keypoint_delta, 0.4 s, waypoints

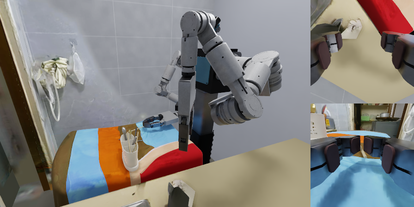R -91 575 1082, -90 8 -42, -42 2 91, 17. L 132 372 565, 5 100 6, 37 -7 93, 102. Camera 631, 0 34 94, 100 0 0

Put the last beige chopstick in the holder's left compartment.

R425465466495480506502503494 L501500498498501496502500504
